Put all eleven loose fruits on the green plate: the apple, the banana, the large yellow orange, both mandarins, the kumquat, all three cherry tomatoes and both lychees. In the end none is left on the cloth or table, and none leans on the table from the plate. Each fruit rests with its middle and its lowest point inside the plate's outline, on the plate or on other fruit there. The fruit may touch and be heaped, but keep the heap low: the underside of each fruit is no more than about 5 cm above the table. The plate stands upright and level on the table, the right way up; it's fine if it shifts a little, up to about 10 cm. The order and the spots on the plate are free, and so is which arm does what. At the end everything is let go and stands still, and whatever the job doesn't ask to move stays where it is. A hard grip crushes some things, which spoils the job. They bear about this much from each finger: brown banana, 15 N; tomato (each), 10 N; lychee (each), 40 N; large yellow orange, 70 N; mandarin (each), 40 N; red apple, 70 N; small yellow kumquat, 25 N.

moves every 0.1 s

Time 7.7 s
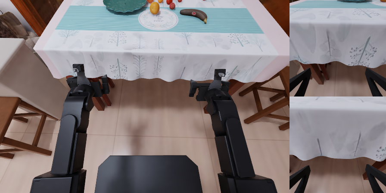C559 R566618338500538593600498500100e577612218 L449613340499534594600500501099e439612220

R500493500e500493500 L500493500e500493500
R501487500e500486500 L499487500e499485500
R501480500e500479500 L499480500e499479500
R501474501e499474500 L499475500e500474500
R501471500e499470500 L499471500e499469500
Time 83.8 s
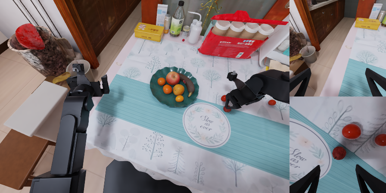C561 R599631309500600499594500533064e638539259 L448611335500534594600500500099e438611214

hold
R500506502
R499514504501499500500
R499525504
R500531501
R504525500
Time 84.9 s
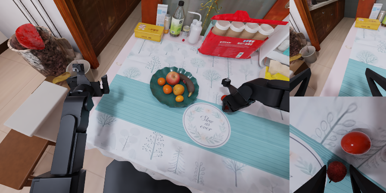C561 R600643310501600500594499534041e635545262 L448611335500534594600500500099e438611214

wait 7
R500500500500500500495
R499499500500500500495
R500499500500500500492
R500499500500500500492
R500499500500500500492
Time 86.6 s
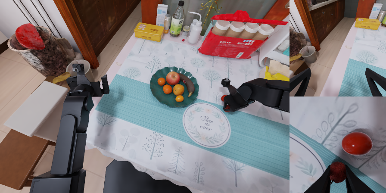C561 R600643310501600500594499534024e635545262 L448611335500534594600500500099e438611214

R502486505500500501506
R504473510
R492462515
R481456515
R448462512502494504500
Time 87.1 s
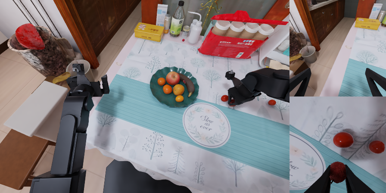C561 R600633314504600497595497531024e634542264 L448611335500534594600500500099e438611214

R427468511502489504500
R414476512502484505500
R413481511502481505500e471517534
R422489509502482503500e467518534
R423494508501484504500
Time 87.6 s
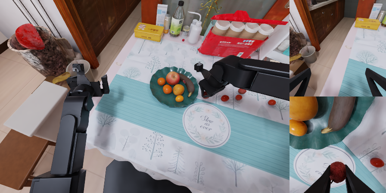C561 R565627320502600498585499552024e622548278 L448611335500534594600500500099e438611214

R424501508501486503500
R427507512502489501500
R442515511500494500500
R457520513
R480523511
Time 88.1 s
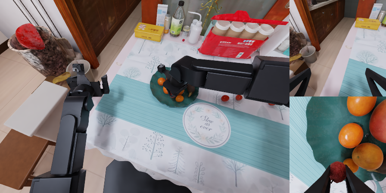C561 R534631323498600499576502565024e601556293 L448611335500534594600500500099e438611214

R496528506
R505524500
R506517500e496501502
R503507503e498496503
R502501503
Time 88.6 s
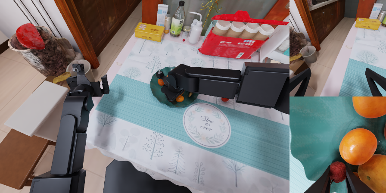C560 R532640326500600499578501563024e596559295 L448610338500534594600500500099e437610217

R501497505
R501497504
R501497504
R501498503
hold
hold
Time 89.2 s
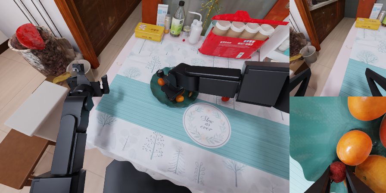C560 R533639327500600499578500563024e596558296 L448610338500534594600500500099e437610217

hold
R500498500501499500514
R500498500501499500513
R503485505501499500508
R505472509
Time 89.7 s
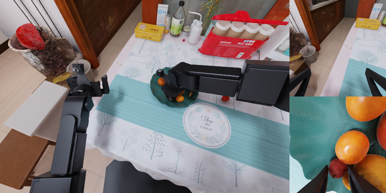C560 R534637328501600499578500563035e597556296 L448610338500534594600500500099e437610217

R504456509
R504448503
R510440498501500503529
R520437497501501503529e532457493
R541449499502506503517e541458484
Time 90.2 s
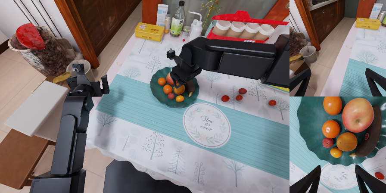C560 R544613332501600499582500557062e607543295 L448610338500534594600500500099e437610217

R555463501503509501500
R559487495500513500500
R556495495500515501500
R552502498500517502500
R556510499499519501500
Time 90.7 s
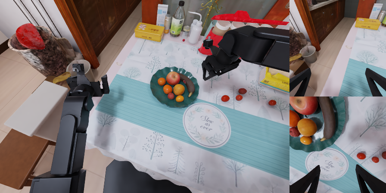C560 R572608333500600500594500535064e624533282 L448610338500534594600500500099e437610217

R559513500499520500500
R566512505500522500500
R568511505500521500500
R569512505500520499500
R569515504500518499500
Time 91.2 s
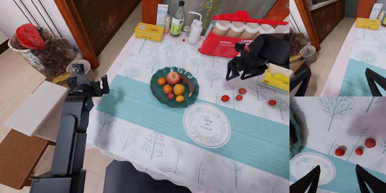C560 R598613335499600500600501506064e632533272 L448610338500534594600500500099e437610217

R570517504499515499500
R563518503499511499500
R555518503500508499500
R534524500499505499500
R519530499499504499500
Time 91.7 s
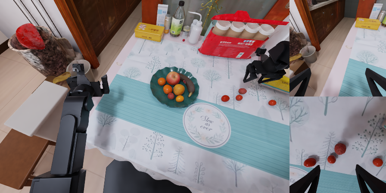C560 R625623337501600500600499492064e633535270 L448610338500534594600500500099e437610217

R505528498
R497522498
R499511498
R502505497
R501503497
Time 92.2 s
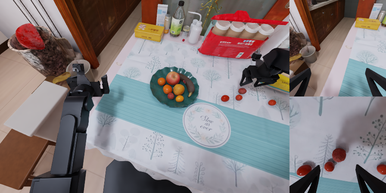C561 R625630335500600500600500492064e632540270 L448611335500534594600500500099e438611214

R500503497
R501503497
R500503497
R501502498
hold
hold
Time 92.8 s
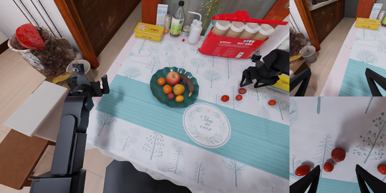C561 R626631335500600499600500491064e631541270 L448611335500534594600500500099e438611214

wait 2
R499507501500501500500
R498514501
R498524500
R499530500500501500500
R503524498
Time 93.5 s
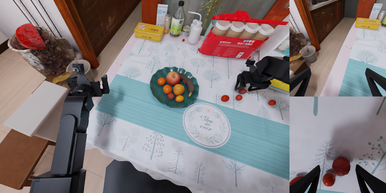C561 R625641335500600500600500490064e628545272 L448611335500534594600500500099e438611214

R505516497
R505505500500501499478
R503501500500501499478
R499501500499500500489
hold
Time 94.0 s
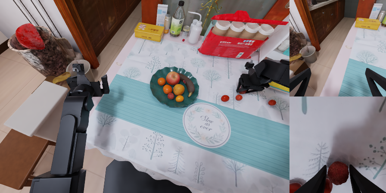C561 R626643335501600500599499489041e627547273 L448611335500534594600500500099e438611214

hold
hold
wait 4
R500499501501500500495
R500499500501500500495
R500499500500500500492
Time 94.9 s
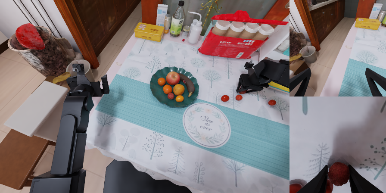C561 R626644335500600500599500489035e627548273 L448611335500534594600500500099e438611214

R500499499500499500492
R500499500500500500492
R500499500500500500492
R500499500500500500492
R500499500500500500492
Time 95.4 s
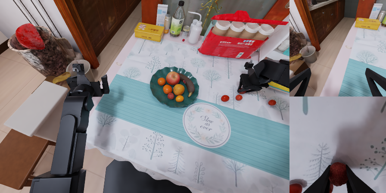C561 R626644335500600500599500489025e627547273 L448611335500534594600500500099e438611214

R500499500500499500495
R500499500500499500495
R502486505500500500506
R504473510
R494462512
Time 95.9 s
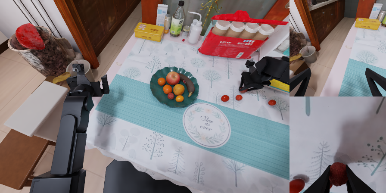C561 R627639336501600498599499487025e627546273 L448611335500534594600500500099e438611214

R487456508
R457463502502492502500
R434468503502486502500
R427476502501478502500
R427481502502473503500e495501507
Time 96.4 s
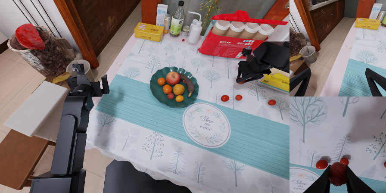C561 R611624337503600499600497501025e630539272 L448611335500534594600500500099e438611214

R435488499501471502500e493504509
R438491498500470503500
R444492498500470502500
R448491499501470501500
R450491498501470500500
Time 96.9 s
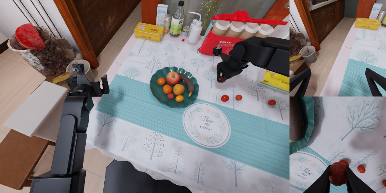C561 R587621337501600499588499548025e626540278 L448611335500534594600500500099e438611214

R450493498501469500500
R450494498500469501500
R451494497500469501500
R453496498501470500500
R453499498501471500500
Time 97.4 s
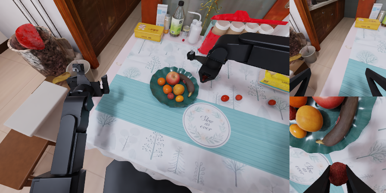C561 R566620336501600499552500586025e616540287 L448611335500534594600500500099e438611214

R450504499501471500500
R451508500501473500500
R450508501500476499500
R453507504501479498500
R447507506502485499500
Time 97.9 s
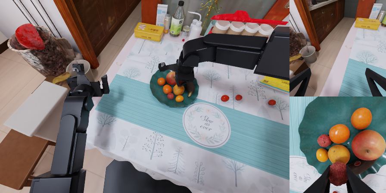C561 R539624334499600500509501600025e599543298 L448611335500534594600500500099e438611214

R442509505501491499500
R450517504500495499500
R460524504
R484531502e475523501
R499532501e486521497
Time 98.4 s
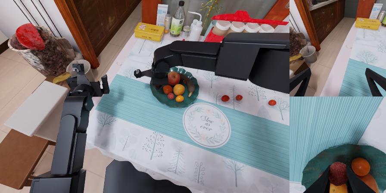C560 R517632336499600500500500600025e579548307 L448610337500534594600500500099e437610217

R505524502499503499500
R505514506
R502505505
R499501503
R500501502
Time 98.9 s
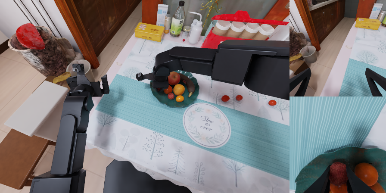C560 R518637337500600500503500600025e578552306 L448610338500534594600500500099e437610217

R501501502
R501501502
R501501502
hold
hold
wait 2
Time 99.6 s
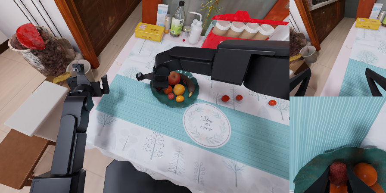C560 R518637338500600500503500600025e578552306 L448610338500534594600500500099e437610217

R501501500500500500514
R501501501500500500511
R504488506500501500506
R506474510
R515461508
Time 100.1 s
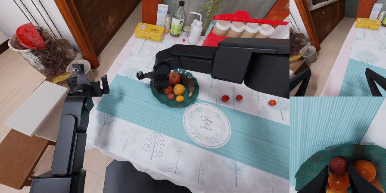C560 R520634339502600499504501600035e580550306 L448610338500534594600500500099e437610217

R523453506
R542459495502498502527
R551466485501496503527
R560474481500495502516
R563477483500495502500
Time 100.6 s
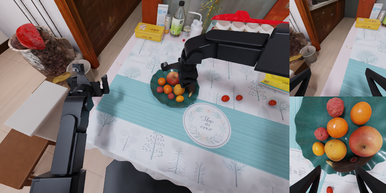C560 R548621337503600499503501600061e603539298 L448610338500534594600500500099e437610217

R561481484501494502500
R561483484502494502500e548488465
R563489484501495502500e544491463
R561494484500496503500
R560503482500497501500
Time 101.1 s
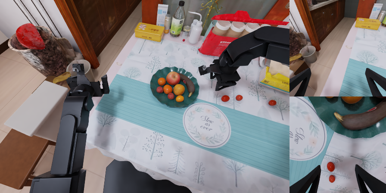C560 R581618331501600500493500600061e623534283 L448610338500534594600500500099e437610217

R560506487
R549509489500500501500
R543510494
R524516499
R511522500
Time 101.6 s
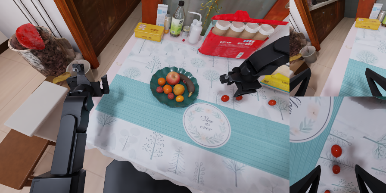C560 R600625327501600501491500600061e630534275 L448610338500534594600500500099e437610217

R504521499e497516499
R499515500e496514501
R497506503
R500499504
R501497503
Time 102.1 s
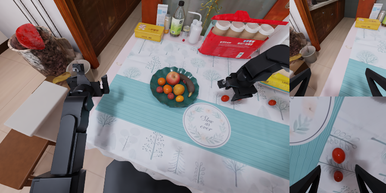C560 R601631326501600500492501600061e629538275 L448610338500534594600500500099e437610217

R500496503
R500497503
R500497503
R500497502
R500498501
R500498501
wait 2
R499506500
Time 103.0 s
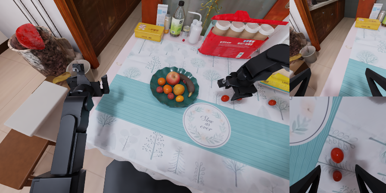C560 R600631326500600500492500600061e629538275 L448610338500534594600500500099e437610217

R498514500499499500500
R499524498
R498531497
R501526495
R504520494
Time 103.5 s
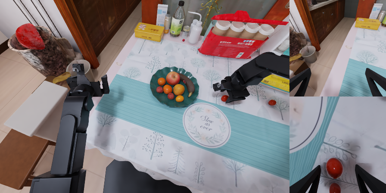C560 R600640328499600501492499600061e626543277 L448610338500534594600500500099e437610217

R504510495499500499476
R502506495498500499476
R500504496498500499487
R500504496
R499504496
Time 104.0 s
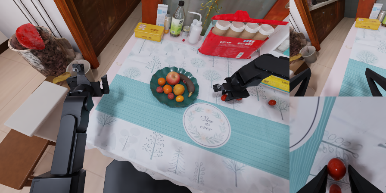C560 R601641328500600501492499600036e625544278 L448610338500534594600500500099e437610217

R499503496
R499503497
R499502498
hold
hold
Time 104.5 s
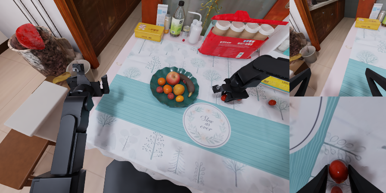C560 R600642327500600500492500600036e625544278 L448610338500534594600500500099e437610217

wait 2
R500499500500500500495
R500499500500500500495
R500499500500500500495
R500499500500500500495
R500499500501500500495
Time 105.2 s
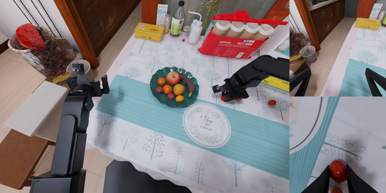C560 R600642327500600500492500600027e625544278 L448610338500534594600500500099e437610217

R500499500501500500495
hold
hold
hold
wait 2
R502486505
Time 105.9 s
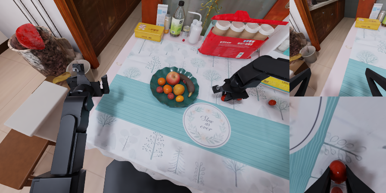C560 R601642326501600499492501600023e625544278 L448610338500534594600500500099e437610217

R504473510
R498461516
R491454519503500501500
R468456521503503502500
R452460524503507501500
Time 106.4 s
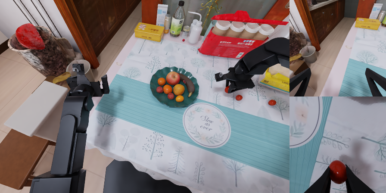C560 R597627331502600497502503600023e625539279 L448610338500534594600500500099e437610217

R446470526503510501500
R439476526503513502500
R443483522502516501500
R447484520501518502500e480510517
R448487519501518502500e478511517
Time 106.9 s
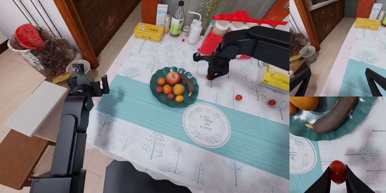C561 R575620341503600499537500593023e617542286 L448611335500534594600500500099e438611214

R445488519502520503500
R445495516501519502500
R443497516501518502500
R441503518501517502500
R443508521501517502500e453506526
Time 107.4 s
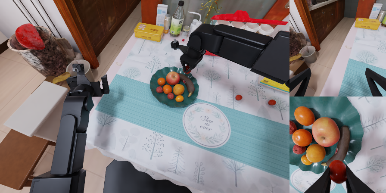C561 R548619350500600500568500573023e601549295 L448611335500534594600500500099e438611214

R447515524500515501500e446503526
R456518528500511498500
R467523526501508499500
R478529521501504499500
R498531512500503497500
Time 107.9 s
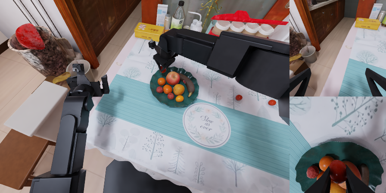C560 R524627361496600501575502566023e576551306 L448610338500534594600500500099e437610217

R511533506499504496500
R513524503499503497500
R511515505500503497500
R504505505
R502502503
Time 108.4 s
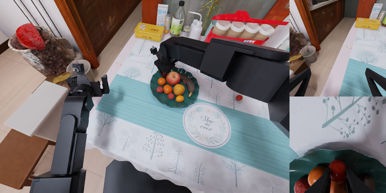C560 R526637362499600500578501563023e571555306 L448610338500534594600500500099e437610217

R504501503
R504501503
R504501503
R503500502
hold
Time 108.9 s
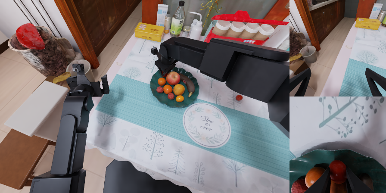C560 R527637362500600500578500563023e571555306 L448610338500534594600500500099e437610217

hold
hold
R500499501500500500511
R500498502500500500511
R503486507500500500507
R505474511
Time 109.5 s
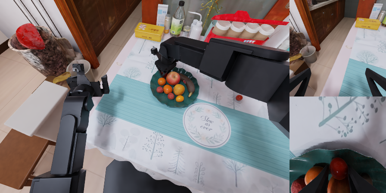C560 R528636362501600499577500563034e572554306 L448610338500534594600500500099e437610217

R509459511
R510451505
R525453491501499503525
R533457481501498504525
R543466475501500504514
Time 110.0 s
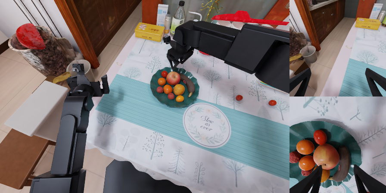C560 R544620361504600498581498559057e589546303 L448610338500534594600500500099e437610217

R548473473502502503500e563480475
R548480471501503503500e558480472
R551483470501503501500
R550491469501505502500
R550496468500506503500
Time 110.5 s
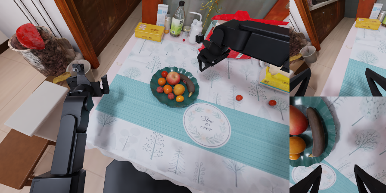C560 R574614350503600500588498548058e616539289 L448610338500534594600500500099e437610217

R550505466499507503500
R550506469500508502500
R551505469500507502500e532489464
R552503469500506502500
R551503470500504501500
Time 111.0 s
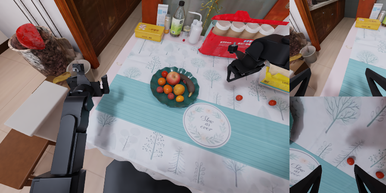C560 R604618337502600501594498534058e631536272 L448610338500534594600500500099e437610217

R547506470499503501500
R537510476
R531511483
R521519490
R513526493499503500500
